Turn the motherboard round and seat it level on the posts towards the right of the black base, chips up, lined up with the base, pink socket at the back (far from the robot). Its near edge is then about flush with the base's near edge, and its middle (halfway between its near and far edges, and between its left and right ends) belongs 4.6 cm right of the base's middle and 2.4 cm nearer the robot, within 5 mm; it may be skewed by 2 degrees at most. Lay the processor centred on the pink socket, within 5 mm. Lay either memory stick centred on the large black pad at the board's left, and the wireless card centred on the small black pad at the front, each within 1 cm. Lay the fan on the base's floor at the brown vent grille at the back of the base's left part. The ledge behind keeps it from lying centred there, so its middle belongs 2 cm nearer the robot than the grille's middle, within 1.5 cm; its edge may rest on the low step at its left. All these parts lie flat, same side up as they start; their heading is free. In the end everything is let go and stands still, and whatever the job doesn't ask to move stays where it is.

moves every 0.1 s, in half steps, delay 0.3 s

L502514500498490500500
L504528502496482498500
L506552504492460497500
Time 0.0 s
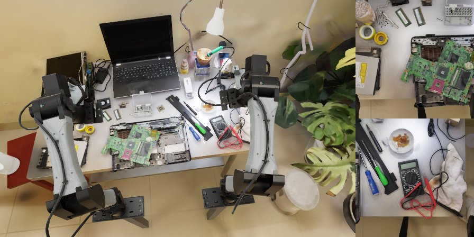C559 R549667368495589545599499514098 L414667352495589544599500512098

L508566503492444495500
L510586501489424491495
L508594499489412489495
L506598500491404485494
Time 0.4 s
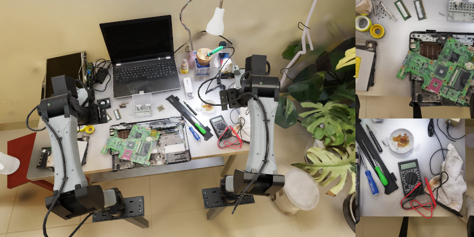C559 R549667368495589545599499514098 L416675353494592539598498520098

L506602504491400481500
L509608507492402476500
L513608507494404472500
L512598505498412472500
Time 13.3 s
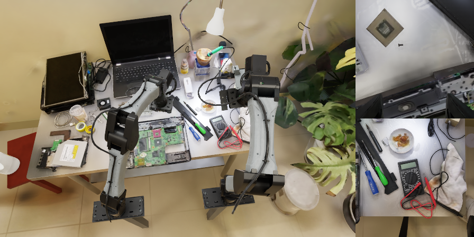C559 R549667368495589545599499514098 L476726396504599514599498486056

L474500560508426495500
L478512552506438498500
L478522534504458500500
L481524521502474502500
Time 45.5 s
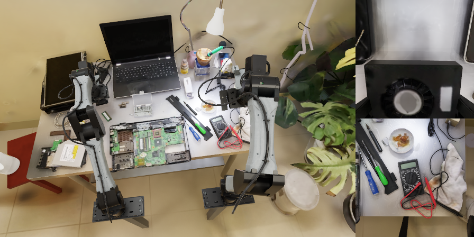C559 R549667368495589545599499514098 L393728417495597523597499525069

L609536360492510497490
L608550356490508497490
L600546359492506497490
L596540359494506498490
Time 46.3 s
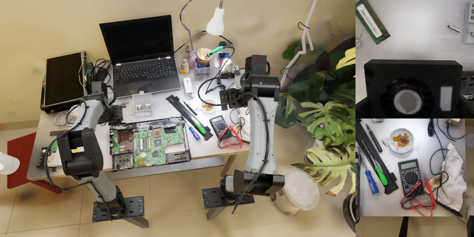C559 R549667368495589545599499514098 L420720378498596529599498514069

L511580461486494501490
L504572470484494503490
L501554480488496503490
L499548480486496503490
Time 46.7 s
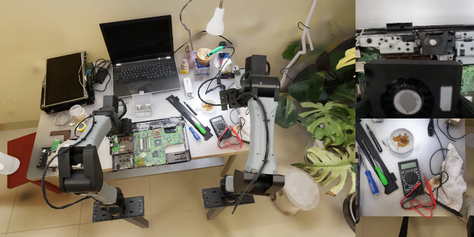C559 R549667368495589545599499514098 L430725367500596529599497511069

L498542478486496503490
L499538480488496503490
L499538480488496503490
L499538480488498503490
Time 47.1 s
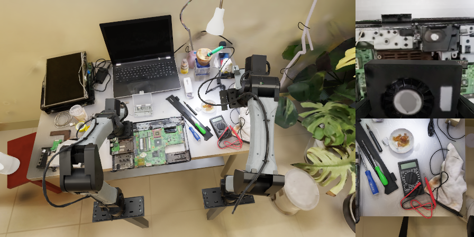C559 R549667368495589545599499514098 L430728366500596528599497512069

L499532482488498503490
L499518490494498502490
L500506496
hold
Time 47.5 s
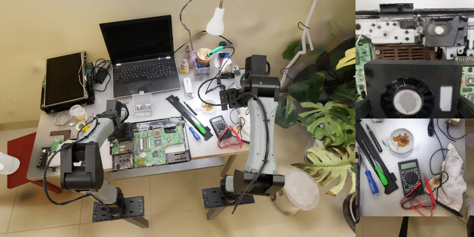C559 R549667368495589545599499514098 L430732364499597525599498513069

hold
hold
hold
L500510500498500498490
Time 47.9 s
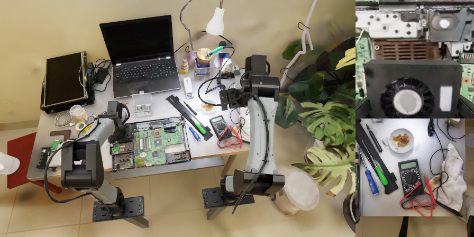C559 R549667368495589545599499514098 L430733363498597523599499514069

L500520500496500498490
L500526498494500498490
L500524496492500499490
L500516498
L500512500
L500506502
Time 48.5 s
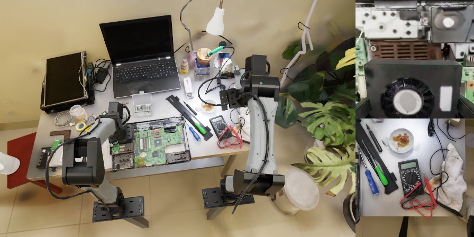C559 R549667368495589545599499514098 L430736363498598521599499514069

L500506500
L500504498
hold
hold
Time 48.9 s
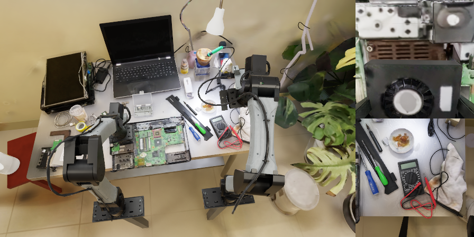C559 R549667368495589545599499514098 L430738363498598520599500514069

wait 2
R493512511500506500500 L500500500498502498514
R485526519500512502500 L500500500498502498510
R471556538498528504500 L502496502500502500508
R461578549496542504500 L500490502
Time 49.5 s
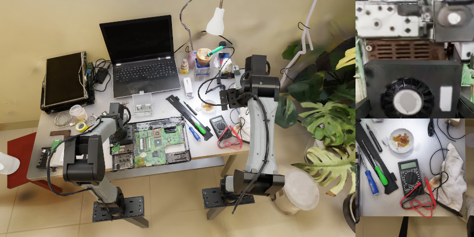C559 R549667368495589546599499514098 L430738363498598519599500514069

R452598561494556506481 L500480502504502500500
R453614569493566509481 L500472502506502500500
R455622573493572511475 L500458504510502499500
R457622573495576510484 L501446508514502499500
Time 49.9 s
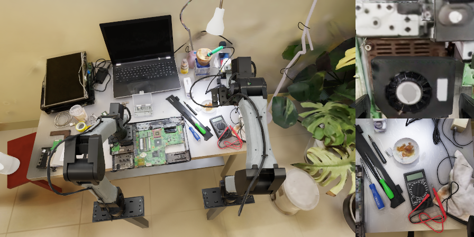C559 R542674376496587549600501506094 L430739363498598519599500514079

R457618573497576510477 L501424510520502501500
R455618573499576510484 L501408510524502500500
R455618573501576508488 L490372507528502502500
R455612573503574508495 L480342503532502502500
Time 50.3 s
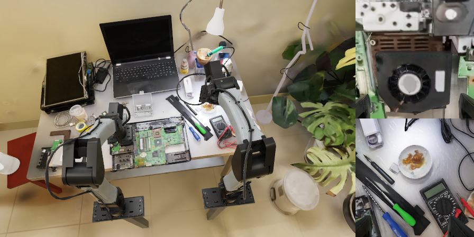C559 R531693390504589546597507478061 L430735362498598520599499514079

R459590575507568508500 L466322500530502504500
R463570573508562505500 L456318495528502504500
R478558556506548504500 L453322487524504504500
R487556537502536500500 L453326483522506504500
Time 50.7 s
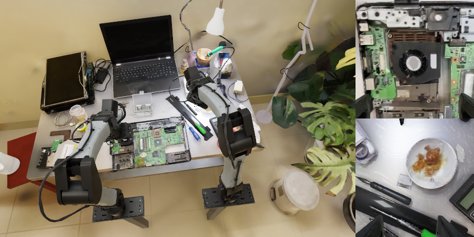C559 R521715401514591539585508448046 L429718359497596528599499514079

R497546520500522498500 L457338485520508505500
R501534516502514496500 L461350485520508505500
R501516512504508496500 L469376486518508505500
R501506512506506496500 L475396490516508503500
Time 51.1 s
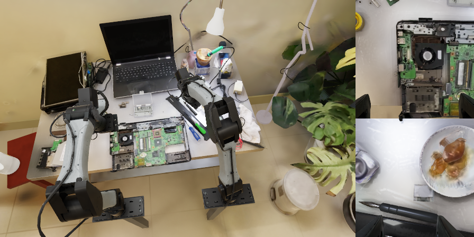C559 R516727408520592534572510432046 L421692356495594535599499516079

R503502510504506496500 L483424493510508501500
R503502508504504496500 L488442495508508501500
R503502508504504494500 L494462498506506502500
R503502508504504494500 L498474500506504502500
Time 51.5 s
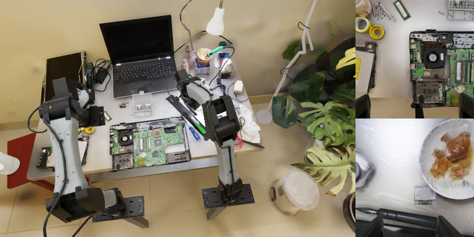C559 R516729409521592533570510429046 L415673353494591541599499515079

R501502508504504496500 L500482500506504502500
R500500506 L500482498
R500498506 L500482498
R500498504 L500484498
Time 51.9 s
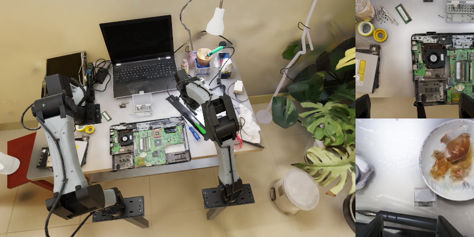C559 R516730409522592533570509429046 L414670352495591542599500513079

L500486498
L500488498
L500490498
L500494498
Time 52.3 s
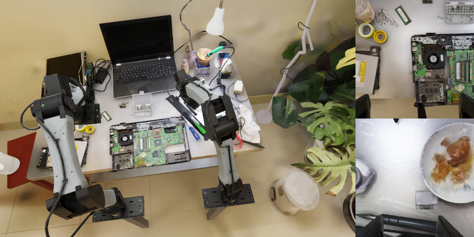C559 R517730410524591534569509428046 L414669353495590543599500512079

hold
hold
hold
hold
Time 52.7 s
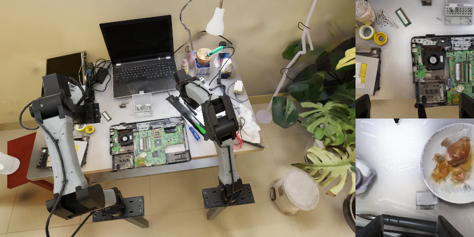C559 R516730410524591534569509428046 L414668353495590544599500511079

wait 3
R502518496496502496495
R503536492494506494495
R505548490491508493500
R509546489491508493500
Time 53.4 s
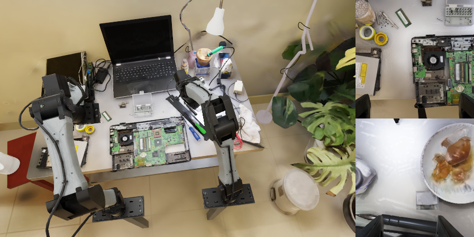C559 R516730410524591534569509428045 L414667352495589545599500511079

R511538491493506492500
R514532493493506492500
R514526495494504494500
R514520495496504496500
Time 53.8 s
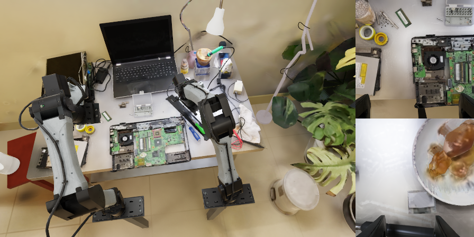C559 R517738408527592529567503426042 L414667352495589545599500511079

R512512497496504496500
R510510497
R510510497
R510510497
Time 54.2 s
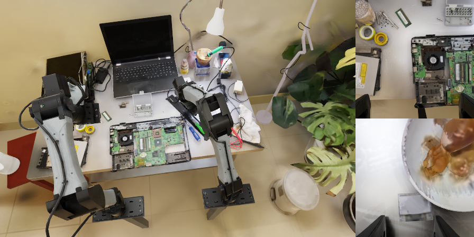C559 R518742407529592525567499425042 L414667352495589545599500511079

R510510497
R508510495
R508510495
R510510495
R510510495
R510510495
R508510495
R508508495
R506508494
R506508494
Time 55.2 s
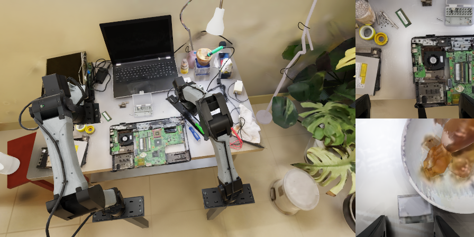C559 R518743408530592525566499425042 L414667352495589545599500511079

R506508494
R506508494
R504508494
R504508494
R504508494
R504508496
R504508496
R504508496
R504508496
R506504496
R508500497
R510500499
R512498503500502500500
R512500501
R512504501498502500500
R514506497
R514508497
R514508497
R514508497
R514508497
R514508497
R514508497
R514508497
R514508497
R514508497
R514508497
R514508497
R514508497
R514508497
R514508497
R512498499
R512490503500502500500
R510484505
R509478507504502502500
R509480507
R511482507
R510488505502502500500
R512494503
R512498501500502500500
R512504499498502500500
R512506497
R512508497496502498500
R512508497
R512508499
R512508499
R512508499
R512508499
R512508499
R512506499
R512508499
R510508499
R512508499
R512508499
R512508499
R512508499
R512508499496502500508
R510508499496502500508
R510508499498502500505
R506508500
R506508498
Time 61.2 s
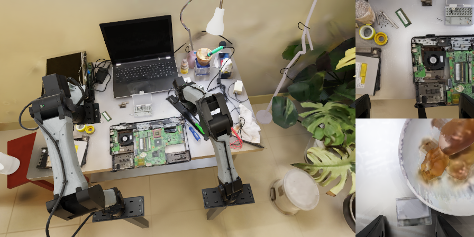C559 R519743408531592525565499424046 L414667352495589545599500511079

R506508498
R506508498
R506508498
R506508498
R506508498
R506508498
R506508498
R506508498
R506508498
R506508498
R506508498
R506508498
R506508498
R506508496
R506508498496500500494
R506508498496500500494
R504508498496500500488
R506506496496500500488
R504506496496500500488
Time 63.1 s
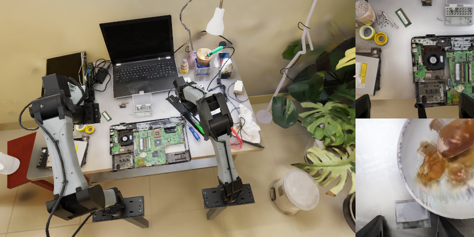C559 R519743408531592526565499424046 L414667352495589545599500511079

R504506494496500500488
R503506492496500500488
R503506492494500500488
R503506492494500500494
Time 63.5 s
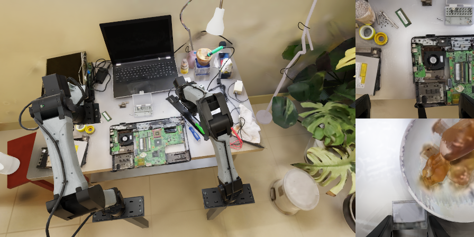C559 R519743409531591526565500424030 L414667352495589545599500511079

R503506492494500500494
R503506492494500500494
R503506492494500500504
R503506492
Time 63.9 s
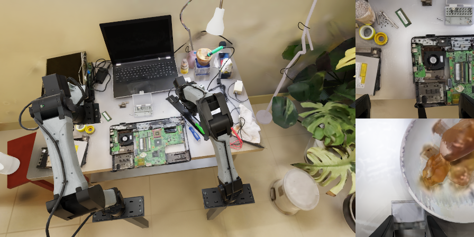C559 R519743409531591526565500424028 L414667352495589545599500511079

R503506492
R503506492
R503506492
R503506492
R503506492
R503506492
R503506492
R503506492
R503506492
R503506492
R491502493496498500500
R480496495496494500500
R472488498498494502500
R464478501502492504500
R456462505506490506500
R450446507511490509500
R453414509517490511500
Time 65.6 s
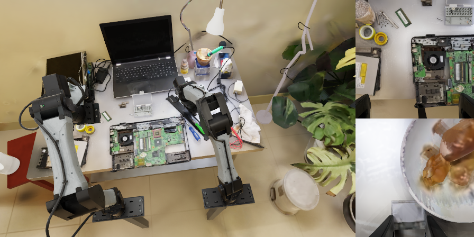C559 R519743409532591525565499424028 L414667352495589545599500511079

R455384513521490513500
R450342507525482514500
R444304508531472516500
R427324491529446516500
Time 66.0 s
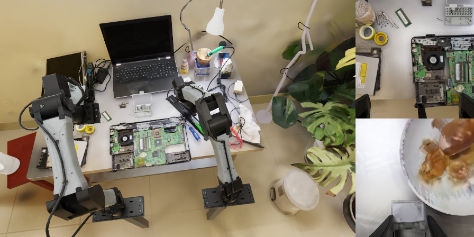C559 R518743407533591524566496425028 L414667352495589545599500511079

R416368470523424514500
R414420442513408507500
R415446428506400502500
R413446428508396501500
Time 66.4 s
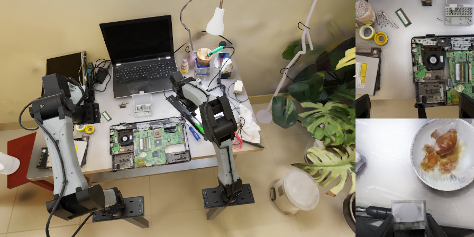C559 R514727405527590533575502434028 L414667352495589545599500511079

R411438430510394503500
R409434430512394505500
R409438430512394505500
R409440428513394507500
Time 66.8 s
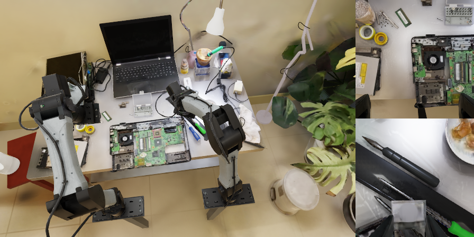C559 R506728393512591539596499473028 L414667352495589545599500511079

R409442428513392507500
R407442426515392509500
R405442424515392511500
R404442420515392511500
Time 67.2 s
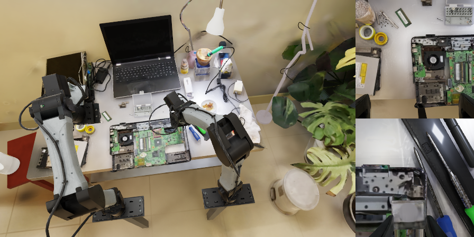C559 R497729381495592539598497520028 L414667352495589545599500511079

R406442420515392513500
R406442420515390515500
R406442420515390517500
R406442418515392519500
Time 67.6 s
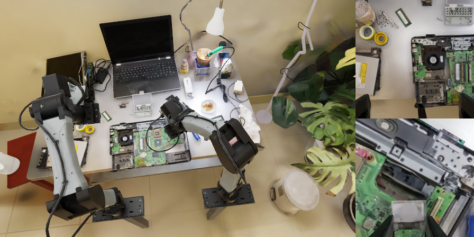C559 R488730369480593530577496564028 L414667352495589545599500511079

R410444414513394519500
R418448417511400519500
R420452423509408519500
R432474445507428520500
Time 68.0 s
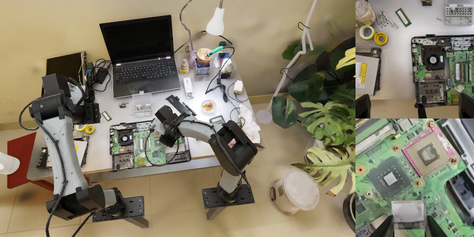C559 R479731358468593517538496592028 L414667352495589545599500511079

R437492460505446518500
R446492478505464518500
R457490481505474518500
R463476485503482518500
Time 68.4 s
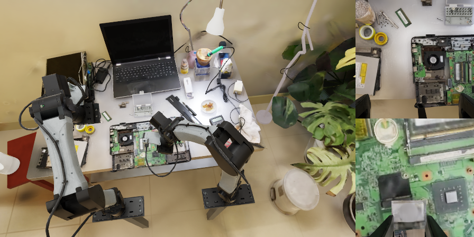C559 R473734348465593503501497600028 L414667352495589545599500511079

R467466484503484516500
R467462484503486516500
R467462486503488516500
R469462486503488516500
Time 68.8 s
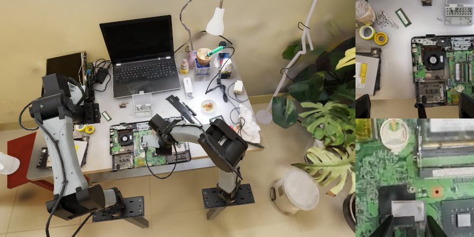C559 R471738347464593501493496600028 L414667352495589545599500511079

R469462486503488516500
R471464490503490516500
R476464498503494514500
R484468501505496510500
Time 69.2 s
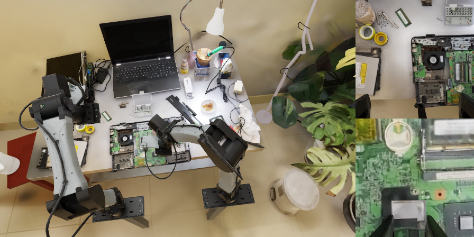C559 R471738346463593500491497600028 L414667352495589545599500511079

R488474505505498508500
R490484505
R494490506
R494494506
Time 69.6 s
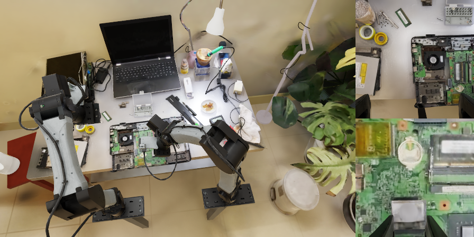C559 R468735345459591499488496599028 L414667352495589545599500511079

R496494506
R498496504
hold
hold
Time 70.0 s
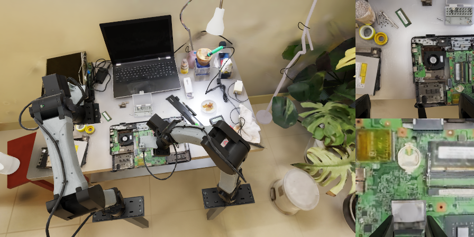C559 R467734345458591499487495599028 L414667352495589545599500511079

R502508500498500496500
R504518496496500494500
R506522494496498494500
R509528491495498492500
R509528491493498492500
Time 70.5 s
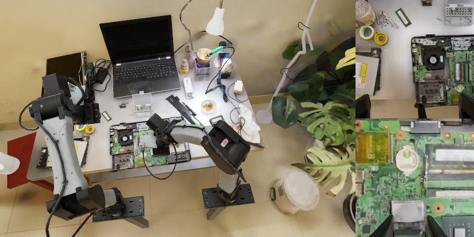C559 R467733345457590500487494599028 L414667352495589545599500511079

R509530491493500490500
R509530491493500490500
R509530491493500492500
R509528491493500492514
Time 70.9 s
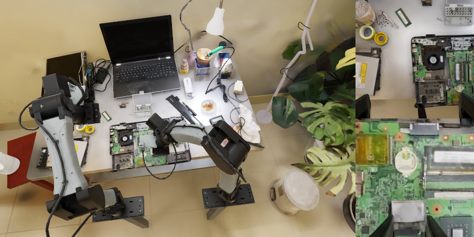C559 R467733346457590500487494599028 L414667352495589545599500511079

R509528491493500492508
R507524491495500492500
R506516494498500494500
R506508496
R506506498
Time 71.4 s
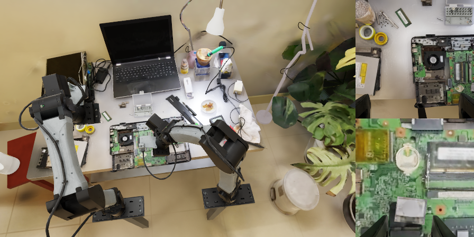C559 R467735345459591498487496599037 L414667352495589545599500511079

R504504500
R504498500500500500500
R502494502
R500482504504500504500
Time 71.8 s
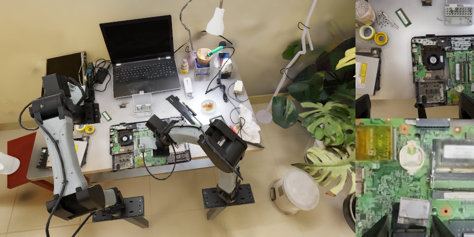C559 R467736344460591497486497599036 L414667352495589545599500511079

R494470506507500508500
R495440508511502513500
R495410508513502519500
R495380514513524519500
R493370521509546515500
